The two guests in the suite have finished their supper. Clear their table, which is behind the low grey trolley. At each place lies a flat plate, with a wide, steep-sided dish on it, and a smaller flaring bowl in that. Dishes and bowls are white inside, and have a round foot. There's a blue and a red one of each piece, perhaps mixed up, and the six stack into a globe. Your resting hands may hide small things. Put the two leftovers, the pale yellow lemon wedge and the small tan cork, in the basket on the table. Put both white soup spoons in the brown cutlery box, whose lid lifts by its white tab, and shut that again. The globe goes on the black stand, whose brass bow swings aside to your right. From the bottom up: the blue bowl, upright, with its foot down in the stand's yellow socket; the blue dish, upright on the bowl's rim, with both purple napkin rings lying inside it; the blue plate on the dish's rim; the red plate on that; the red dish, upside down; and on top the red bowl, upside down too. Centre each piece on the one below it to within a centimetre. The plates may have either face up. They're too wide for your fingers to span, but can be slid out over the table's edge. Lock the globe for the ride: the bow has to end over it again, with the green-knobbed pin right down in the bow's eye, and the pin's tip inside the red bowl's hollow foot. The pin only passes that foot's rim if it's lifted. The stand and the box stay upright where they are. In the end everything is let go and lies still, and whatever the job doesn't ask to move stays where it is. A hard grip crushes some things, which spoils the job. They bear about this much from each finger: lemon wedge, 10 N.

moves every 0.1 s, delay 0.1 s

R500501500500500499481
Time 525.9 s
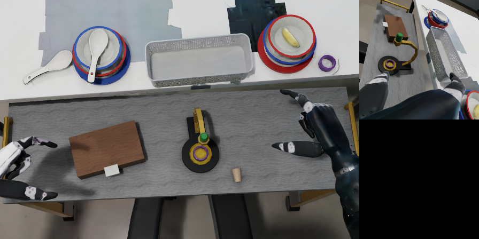C574 R549720315421553531508458591096e601726224 L437708285586546480519507598077e390712207

R497500500501500499481
R495505498500499496492
R494511496499499494500
R492519494498499489500e489508498
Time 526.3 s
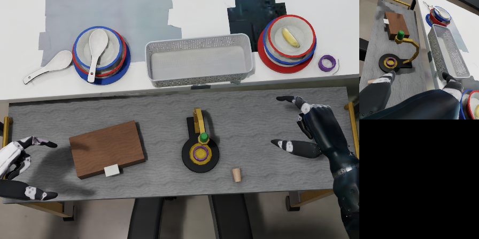C574 R549722314424558531505458591078e600726224 L437708285586546480519507598077e390712207

R490526491497498485500e485510497
R483534487495498483493
R481541484494498480493
R480547482492498477489
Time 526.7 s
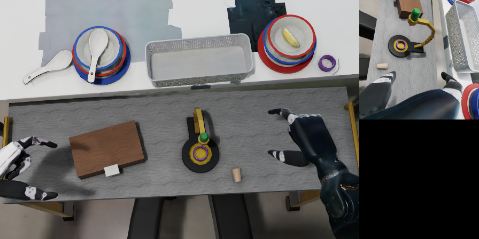C574 R546737309444579526492464593072e597729223 L437708285586546480519507598077e390712207

R479550481490499476493e467518499
R476547483490500479494e455522498
R472545483489501483500
R474539485489501486500
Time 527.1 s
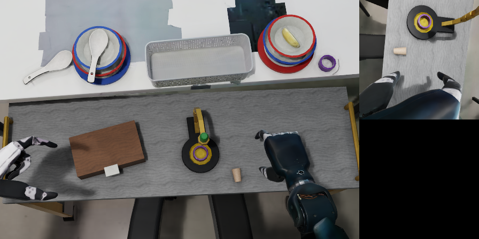C574 R541759301480597513483484597062e585734222 L437708285586546480519507598077e390712207

R478531489491502488500
R483521494494501491500e464511499
R483515495495500494500e467509498
R487507497497500498500
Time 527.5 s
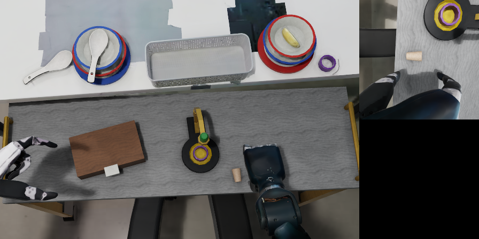C574 R538768298494600506484493598062e576738221 L437708285586546480519507598077e390712207

R489504498498500500500
R494500501e485503497
R495499502e487503497
R493499500
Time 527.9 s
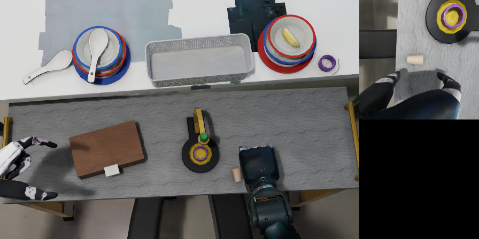C574 R537769298495600504484495599062e571739220 L437708285586546480519507598077e390712207

R494499500
R496498501
R496498502
R497498502
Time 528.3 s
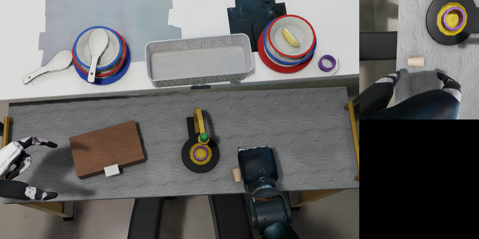C574 R536769297495600504484495599062e570739220 L437708285586546480519507598077e390712207

R498499501
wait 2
R499500500
R499501500500500499500
R497505499498501497500e481503495
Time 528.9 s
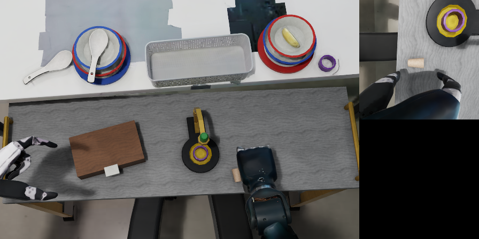C574 R536769298496600504484496599061e567740219 L437708285586546480519507598077e390712207

R495509498497501496500e473504494
R491515497497501498500
R492520496497500498500
R497518498e480502491
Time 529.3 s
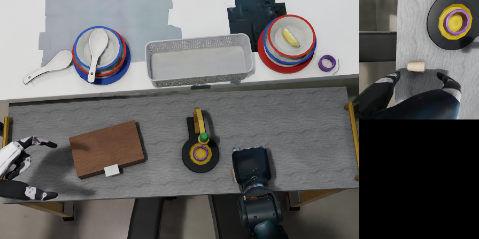C574 R534774297500600500484500599061e561740218 L437708285586546480519507598077e390712207

R499514499e480502489
R496510497
R496506497
hold
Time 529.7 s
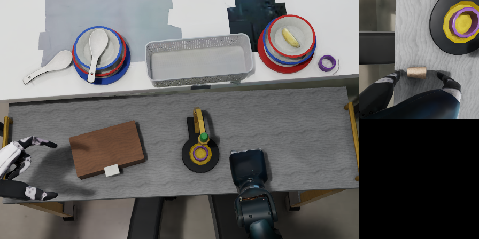C574 R534778297501600500484500599061e557741216 L437708285586546480519507598077e390712207

hold
hold
hold
R501501501
R501503501
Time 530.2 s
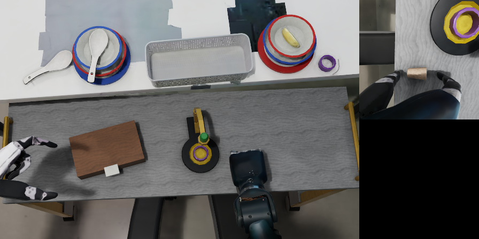C574 R534778297501600500484500599061e557741215 L437708285586546480519507598077e390712207

R501506500
R500507500e492500496
R500506500e491500496
R498506499
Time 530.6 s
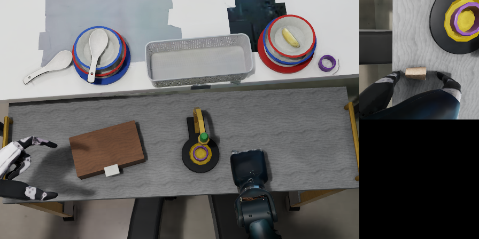C574 R535780297502600501485499599061e556741215 L437708285586546480519507598077e390712207

R500500500
R500500500500500500500
R500499500
hold
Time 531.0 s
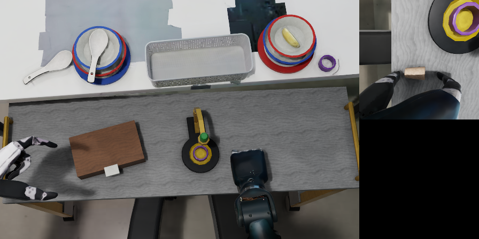C574 R535780298501600501485499599061e555741214 L437708285586546480519507598077e390712207

R499500499500500500495
R499501499500500500495
R499501498500500500488
R498501497500500500491
R497501498500500500479
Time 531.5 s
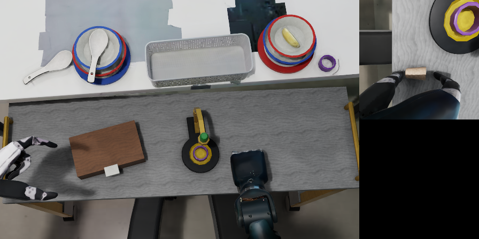C574 R535780297502600501485499599041e555741214 L437708285586546480519507598077e390712207

R497501498500500500483
R499501499500500500468
R499500500500500500475
R500500500500501500479
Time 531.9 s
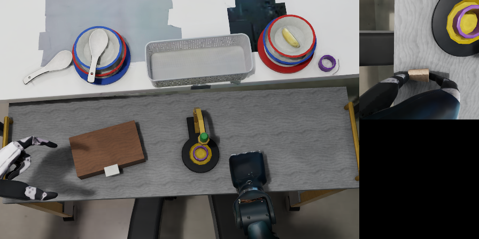C574 R534780296502600501484500599026e555741213 L437708285586546480519507598077e390712207

R500500500500501500479
R499500500500500501479
hold
hold
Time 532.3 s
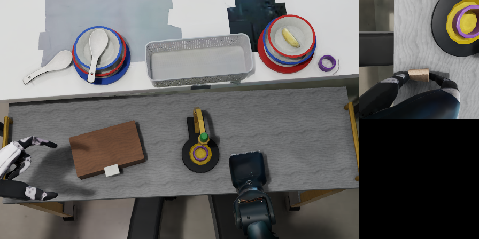C574 R534780296501600501485499599026e554741213 L437708285586546480519507598077e390712207

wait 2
R500498500
R500497500
R500491500
R500485500
R500475501504496500490
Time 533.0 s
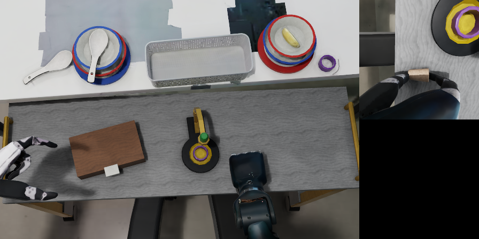C574 R533776296500600501485499599026e556741213 L437708285586546480519507598077e390712207

R500467501508492500490
R500459503513485500490
R501455503517480499490
R502453508519475496490
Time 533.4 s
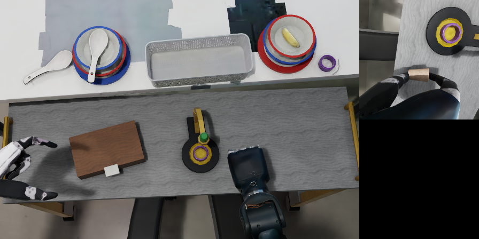C574 R531762298496598517467482593026e562740214 L437708285586546480519507598077e390712207

R501454511518473494490
R500453520517473491490
R496449528518473490490e558475553
R490448539517473490490e554465570
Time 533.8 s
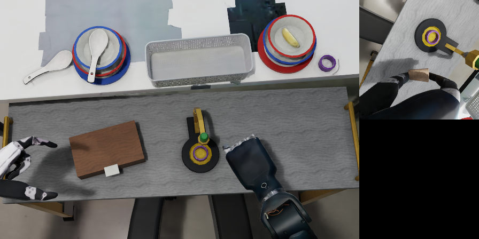C574 R527745302490593535434467568026e578735224 L437708285586546480519507598077e390712207

R491448548516474488490
R487452558512477486490
R481455562508479486490e512439589
R475460567504483487490e497433588
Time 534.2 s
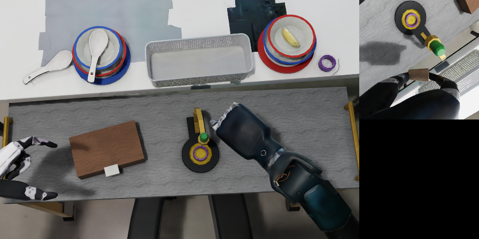C574 R520732319489590542412471538026e588720251 L437708285586546480519507598077e390712207

R475462571502488487490
R474470572499495489490
R469477567496499492490e457430561
R468487557494503494490
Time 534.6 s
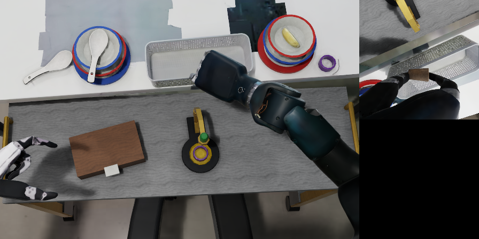C574 R511727343499593536406487530026e578698276 L437708285586546480519507598077e390712207

R474490553495508496490
R475504537494509498490
R477516525494508498490
R483527511496504499490
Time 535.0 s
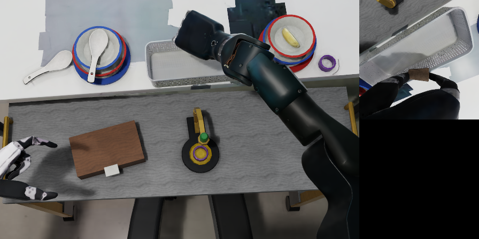C574 R505729360507596528410494544026e561685286 L437708285586546480519507598077e390712207

R488531503
R493529499
R498527499
R497518498
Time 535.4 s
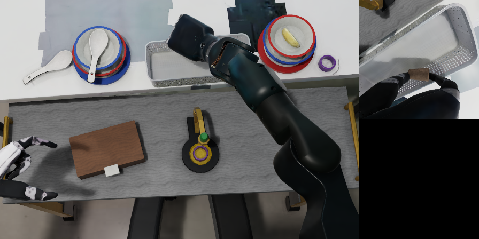C574 R503740361507596527411494545026e550685287 L437708285586546480519507598077e390712207

R498511498
R497504498
R498502499
R499500499499500500522
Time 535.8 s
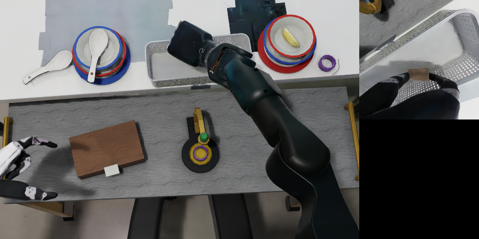C574 R502744361507596526411495545026e547686286 L437708285586546480519507598077e390712207

R499499500499500499522
R499499500500500499517
R499499500500500499505
hold
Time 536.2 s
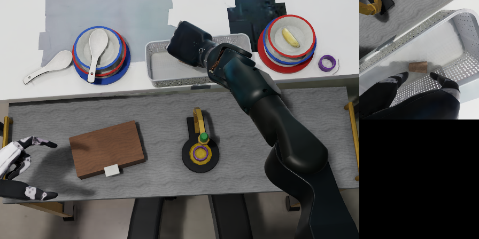C574 R502744361508596526411495545037e547686286 L437708285586546480519507598077e390712207

hold
hold
hold
hold
hold
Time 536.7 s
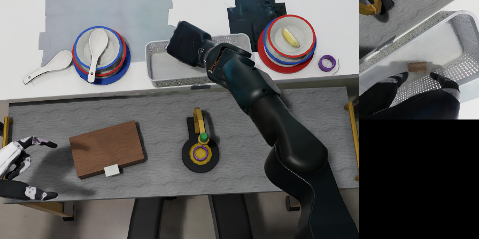C574 R502744361508596526411495545037e547685286 L437708285586546480519507598077e390712207

hold
R500499500
R500497500
R501491500
R501485501
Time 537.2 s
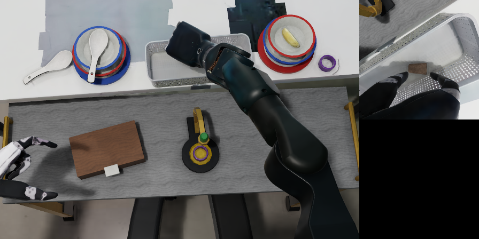C574 R500743359508597525410496544037e548685286 L437708285586546480519507598077e390712207

R503476503
R504469503
R508469502502500503500
R513472502503500504500e532485504
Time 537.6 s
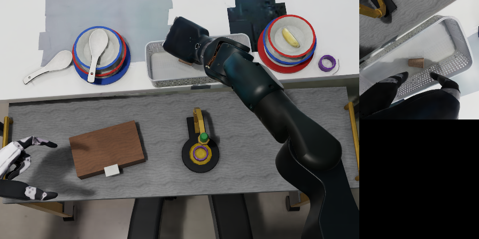C574 R500733359506597525410495543037e555682287 L437708285586546480519507598077e390712207

R530482500505504507500e550492498
R543488499507505508500
R557490495507509512500
R567496492505514514500
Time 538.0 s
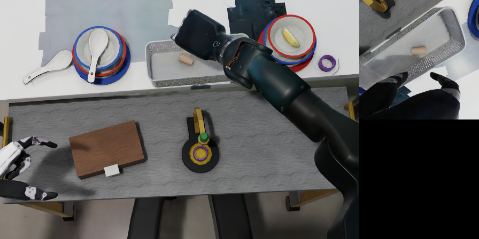C574 R510725358496594533414480547037e573681285 L437708285586546480519507598077e390712207

R575498490505518515496
R578499488505521514500
R578502487504523513495
R576503488504524513500
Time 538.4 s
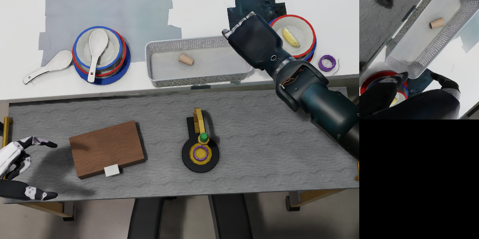C574 R536722356486589543436459565037e595688275 L437708285586546480519507598077e390712207

R569507490503523511500
R563510492501522509500e521526466
R549513497499520507500e507529475
R538519499498518507500
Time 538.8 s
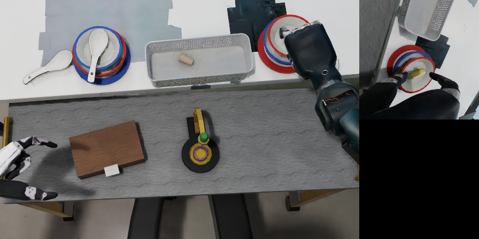C574 R562721356489585551467449579035e605695264 L437708285586546480519507598077e390712207

R520522501497513506500
R511519504497510505500
R505511504498506504500e486519498
R501505503499503502500e487519496
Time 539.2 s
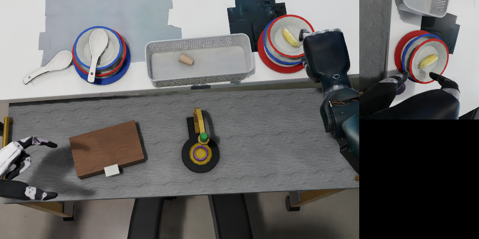C574 R567726358491586550479449584035e604701261 L437708285586546480519507598077e390712207

R498507499
R497507498
R499503499
hold
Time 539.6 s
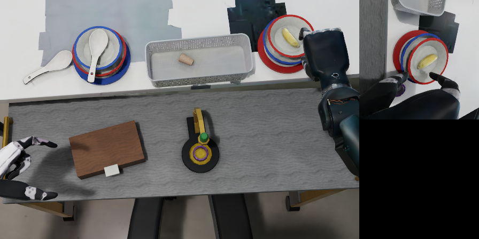C574 R566727358490587549481450584035e601704261 L437708285586546480519507598077e390712207

hold
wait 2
R500501500
R500502500
R499508502
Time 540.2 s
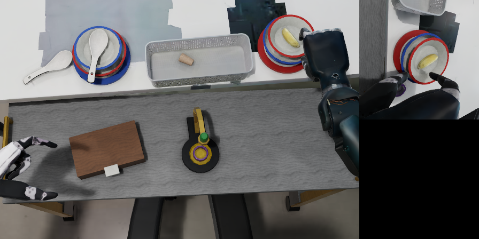C574 R566728358490587549480450584035e600705260 L437708285586546480519507598077e390712207

R499512504e485517497
R498515506e481519498
R494521505
R494518503
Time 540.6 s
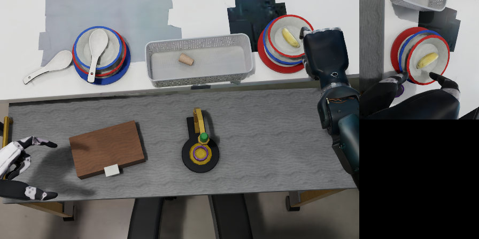C574 R566733360491587549480451585035e596709260 L437708285586546480519507598077e390712207

R496509504
R498503502e490508499
R498501501e491509497
R497505499500500502489
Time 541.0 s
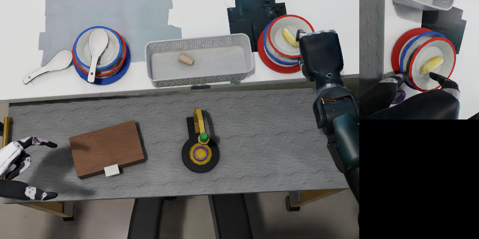C574 R566735361491587549481450584032e593712260 L437708285586546480519507598077e390712207

R497507497500500501489
R500506497500500500486
R501505498501500500491
R501505498501500500491e493509495
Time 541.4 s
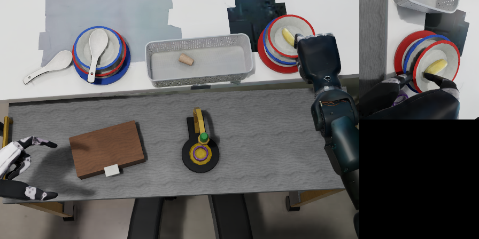C574 R566737360490587549481450585013e592714259 L437708285586546480519507598077e390712207

R500505498e492510495
R497506497499500502495
R497505497
R499503498
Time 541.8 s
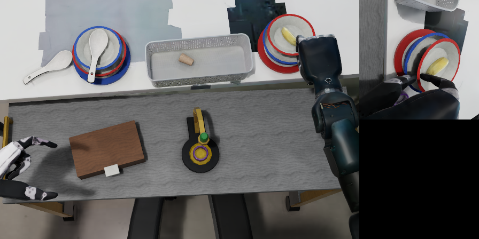C574 R566737360490586550481449584003e590716258 L437708285586546480519507598077e390712207

R499503499
R499499499
R498495499e496503499
R499486499e497502500
R499480500
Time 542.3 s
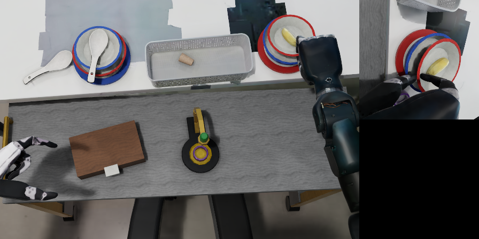C574 R566737359490587548481451585003e590716258 L437708285586546480519507598077e390712207

R498476501
R500477502
R501481503
R503486503
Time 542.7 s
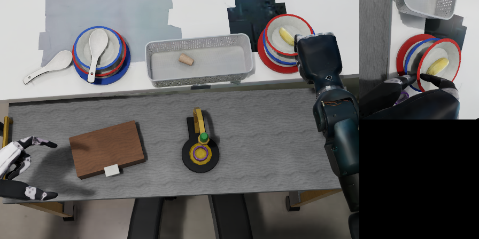C574 R564732358489588547480452585003e590716258 L437708285586546480519507598077e390712207

R502491503
R502493503e496502501
R502494503e496502501
R500496502
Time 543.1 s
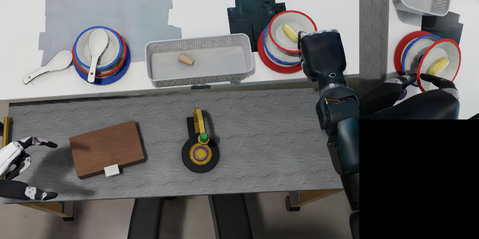C574 R567730359490587548481451585003e590715258 L437708285586546480519507598077e390712207

R499498501
R500497501
R500498501
R500498501
hold
R500499500501500499500
R499498500501499499500
